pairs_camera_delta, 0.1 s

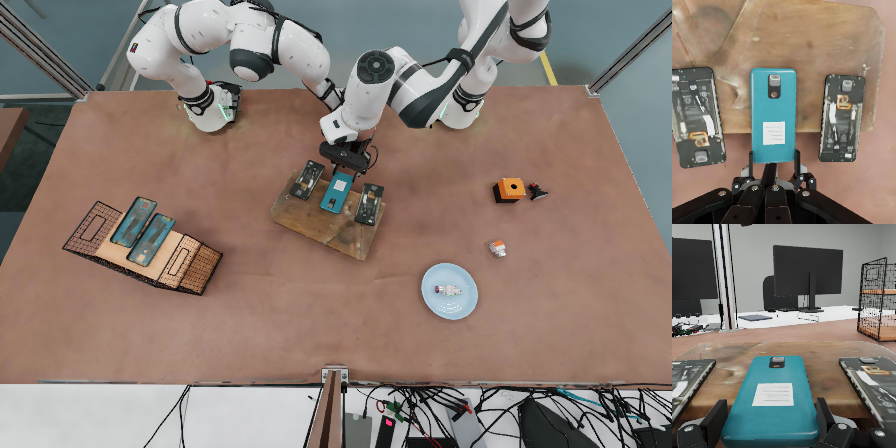R 28 -173 984, -38 90 -20, -92 -35 16, 76. L 28 -188 817, -14 28 95, -91 -40 -2, 0. Camera 934, -2 -35 -94

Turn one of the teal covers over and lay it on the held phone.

R: grip=-35 | L: position x=+0 y=+1 z=+1 rotation rx=-0.1 ry=+0.0 rz=-0.1 grip=-1
